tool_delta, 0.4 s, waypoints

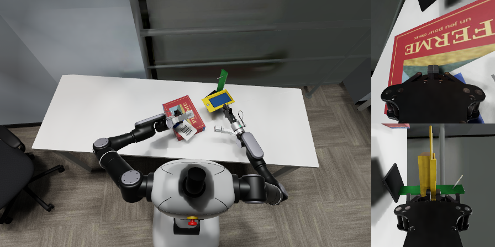R 266 1113 692, -39 1 92, 2 -100 2, 9. L 0 1181 666, 39 66 64, 37 53 -76, 0. Camera 1258, 2 89 45, 100 -2 0

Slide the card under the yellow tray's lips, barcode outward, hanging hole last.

R500500500500500500491 L487500492500499500500
